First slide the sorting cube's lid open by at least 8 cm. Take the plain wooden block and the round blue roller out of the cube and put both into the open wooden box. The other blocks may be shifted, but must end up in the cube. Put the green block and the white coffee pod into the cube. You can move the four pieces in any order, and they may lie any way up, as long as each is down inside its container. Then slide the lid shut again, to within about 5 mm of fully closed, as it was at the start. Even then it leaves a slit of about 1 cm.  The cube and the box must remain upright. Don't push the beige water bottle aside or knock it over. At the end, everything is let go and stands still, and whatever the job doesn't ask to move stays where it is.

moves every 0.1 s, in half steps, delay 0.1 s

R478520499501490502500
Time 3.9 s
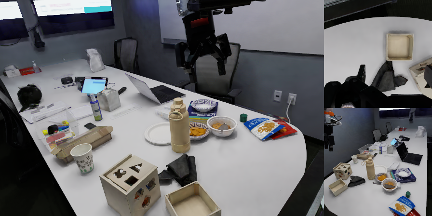C525 R529544374512596476408502460088e611454317

R454540497502480504500
R437556496503470505500
R425568495503464505500
R421572497503462505500
R423572500503462505500
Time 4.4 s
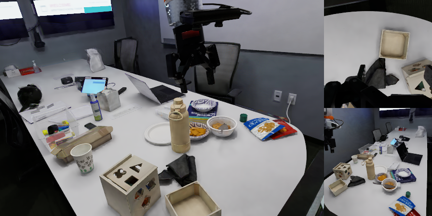C525 R520551373512597479414499449088e607454321

R425570504505462506500
R421566506505462506500
R421562506505462506500
R417560506505462506500
R415562506505460506500
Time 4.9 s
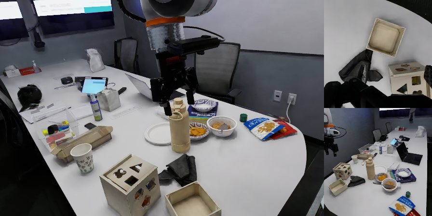C525 R508564371511598484427497432088e598454328

R415562506504462505500
R415564506504462505460
R413564507504462505460
R411564508503462507460
R410564506503460507460
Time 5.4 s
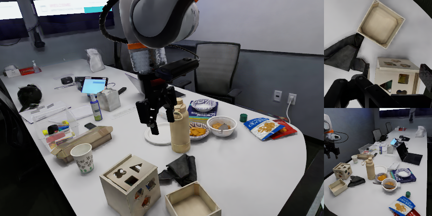C525 R495576371510599489444496417072e587456337

R409566504503460507460
R409564504505462506460
R409566503505462506460
R407566504503462507461
R409566504503462507470
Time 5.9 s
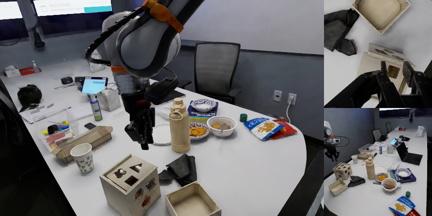C525 R481588370508599493464497407026e575462345

R408566505503462507479
R408568505503462507488
R407568504503462507500
R409564504503464507500
R417556506503468507500
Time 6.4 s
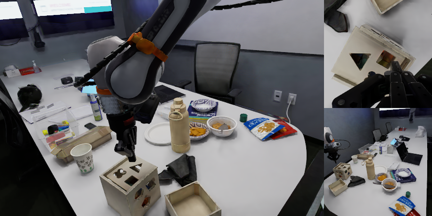C525 R468600369505600496485497401000e564470352

R426548506505472506500
R444532508504480505500
R453524508504482505500
R459520510503484503500
R461516511504484505500
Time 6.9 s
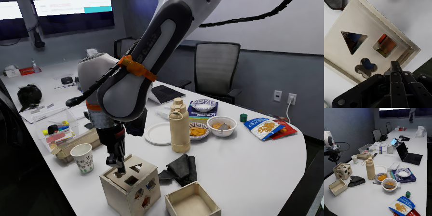C525 R459608368502600497499497400000e556477355

R463516511503486503500
R467516509503488503500
R467516509503488503500
R467516511503488503500
R467516511504488505500
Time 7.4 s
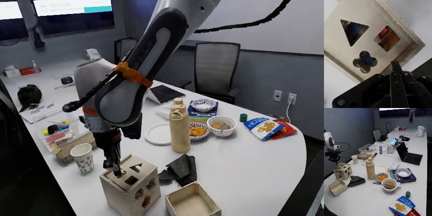C525 R456610368501600498505498400000e553480356

R474512510503492503500
R478508510505494502500
R483502510505494502500
R483500510505494502500
R485500511505496502500
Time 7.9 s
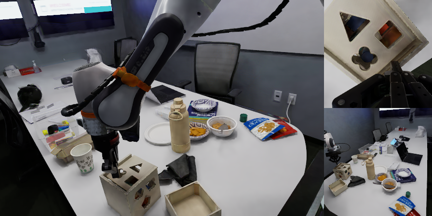C525 R454612368501600498507498400000e552482357

R485500511
R487500510
R492502506
R495502503
hold
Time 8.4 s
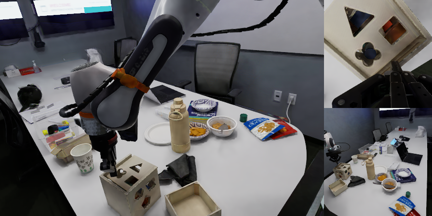C525 R452612369500600500509500400000e551482357

hold
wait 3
R510502502
R520506504500504500500
R522516505
R526524503
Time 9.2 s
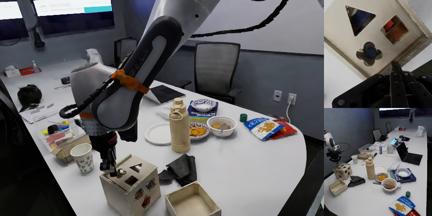C525 R452612370500600500509500400000e551483357

R522528501
R517528499
R514520496
R511516495
R509516496
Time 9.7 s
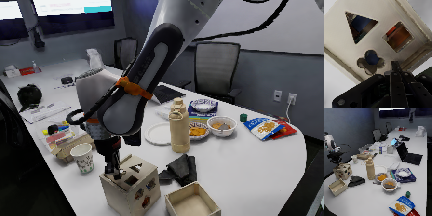C525 R454617371500600500508500400000e550484358

R509514496
R509516496
R509516496
R507516497
R507510497
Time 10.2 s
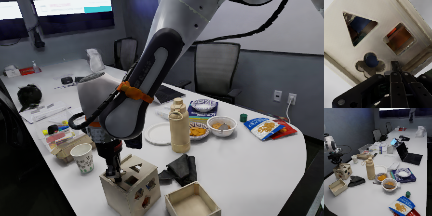C525 R454619371500600500509500400000e549485358

R507510497
R507508497
R507508497
R507508497
R507508497
R507508497
R507508497
R507508497
R507514497
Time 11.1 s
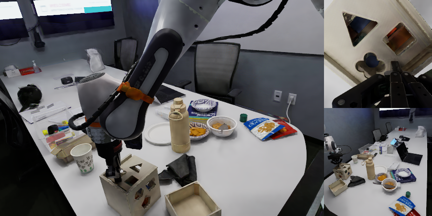C525 R454619371500600500508500400000e549485358

R507520497
R513520499
R517520499
R525520502
R531520505
R539520513
R548520518
R556520527
R561520531
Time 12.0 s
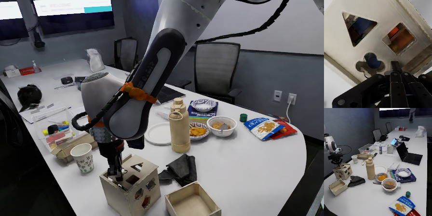C525 R455619372498600501507501400000e550484358

R565520536
R565520536
R565520536
R564520534496498495500
R564520534496498495500
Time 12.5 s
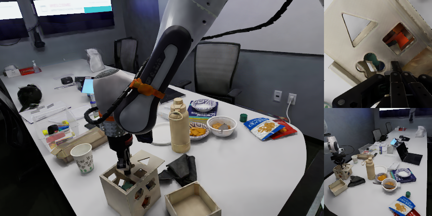C525 R461619379498600502506502400000e553482360

R563520532496498495500
R561520531
R560520530
R560520530
R560520530
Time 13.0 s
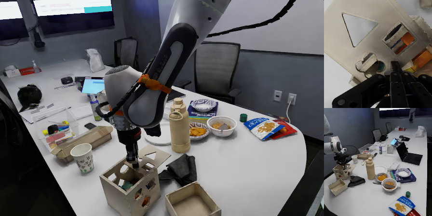C525 R467619386499600502506502400000e556480362

R556520527
R554520521
R546520514
R542520509
R536520501495498498500
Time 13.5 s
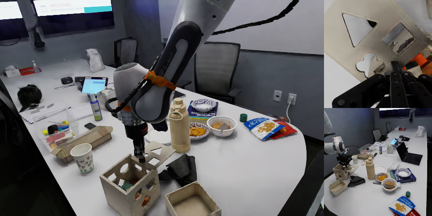C525 R472619392499600502506502400000e559479364

R531520496495498498500
R528498494495498498500
R525476493495498498500
R516458488493500499500
R509438481493500499500
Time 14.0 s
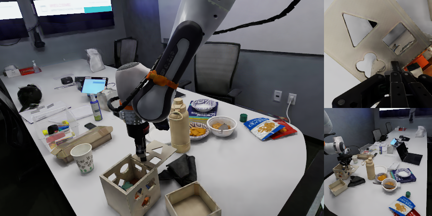C525 R473619394499600502507502400000e559479364

R488440455489502501500
R475448437485504500500
R468462427485504500500
R478476442487504500500
R480482452488506499500
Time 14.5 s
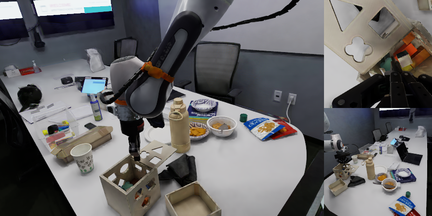C525 R468614387496600499506499400000e561477363

R481486458488506499500
R480488461488506499500
R478490462488506497500
R480490465488506497500
R482492466489506496500
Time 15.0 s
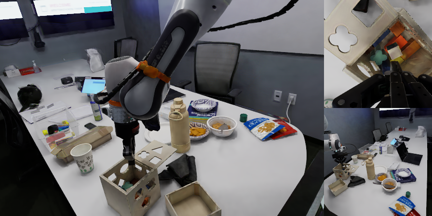C525 R464613381494600496505496400000e560477362

R484492470490506498500
R486492469490506498500
R486490469490506498500
R487490473490504498500
R490490478492504497500
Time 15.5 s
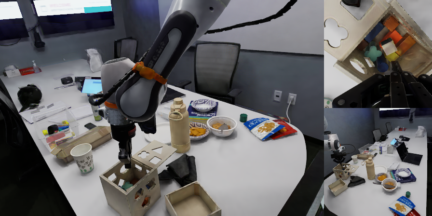C525 R462613378494600495504495400000e558478362

R494490483492504497500
R496490486492504497500
R499490487492504497500
R499490487492504497500
R499490489494502496500
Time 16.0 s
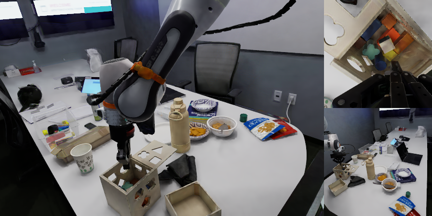C525 R461613377493600493503494400000e558478362

R499492494
R501496497
hold
R503502503
R503502503
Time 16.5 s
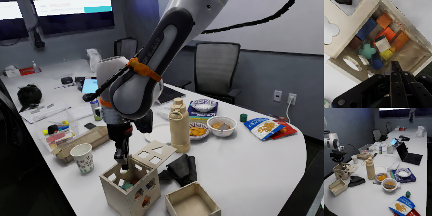C525 R460611376495599491502491400000e558478361

hold
hold
hold
hold
hold
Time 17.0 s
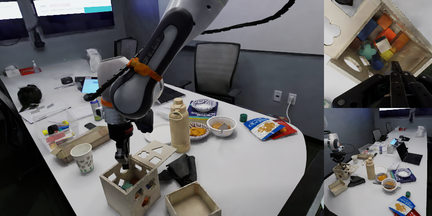C525 R461612376495599491502491400000e558479362

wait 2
R499530503501500502540
R499560503501500502540
R495584504502500504540
R493602508503500505540
R489604510504500505534
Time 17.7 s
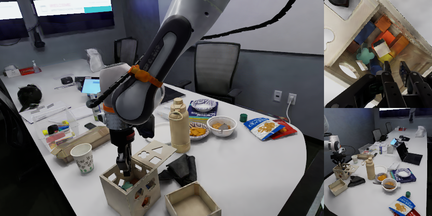C525 R462618375495599489502489401025e556481364

R487594510506498504525
R483572510508498503517
R480558509509498505508
R481546511509498505500
R484532512509498505500
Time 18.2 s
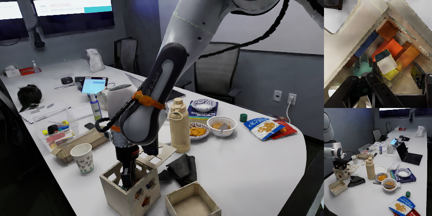C525 R462633374495599487502487401054e551490367

R487528510510500502500
R488526512510500502500
R487526510510500502500
R487526510509500505500
R489528510509500505500
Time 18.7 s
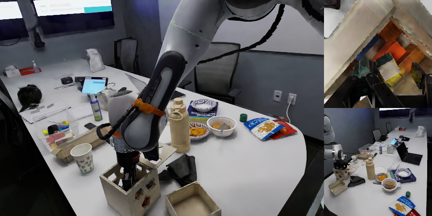C525 R462637374495599488502488401054e549493368

R491528509508500503500
R491524509508500503500
R491518509510500502500
R491514509510500502500
R491510509510500502500
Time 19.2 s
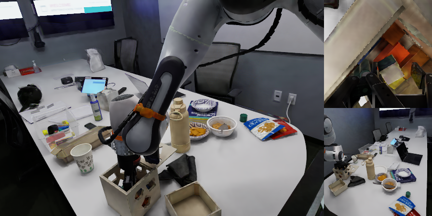C525 R462640375494599488502488401054e548495368

R490508507508500503500
R493508508508500503500
R492506506507500501500
R495504504
R495502503
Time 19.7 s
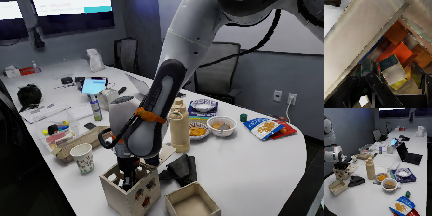C525 R461641375494599491503491400054e547495368

R497500503
hold
hold
hold
hold
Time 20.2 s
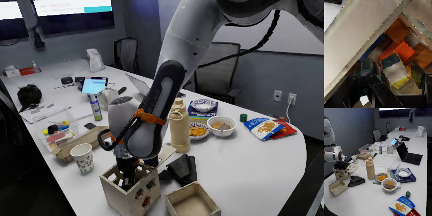C525 R461641376494599492502492400054e546495367

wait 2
R502500499498500501460
R500498500498500501460
R500498500498500501460
R499498498498500501460
R501498497498500501461
